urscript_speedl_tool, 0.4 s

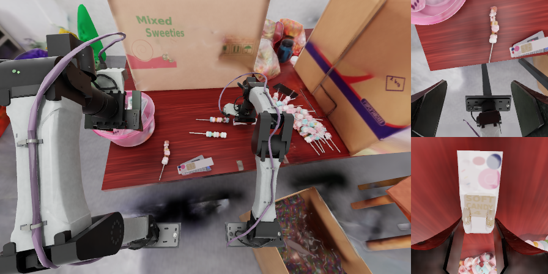R 238 669 520, 0 99 16, 1 -16 99, 37. L -232 386 272, 1 88 47, 100 0 -1, 87. Camera 700, 1 85 52, 100 -1 0

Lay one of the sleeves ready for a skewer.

speedl(in_tool([-0.001, 0.001, -0.003, 0.01, 0.00, 0.00]), a=5) # right
rq_move(155) # right
speedl(in_tool([0.000, 0.000, 0.000, 0.00, 0.00, 0.00]), a=5) # left
rq_move(0) # left
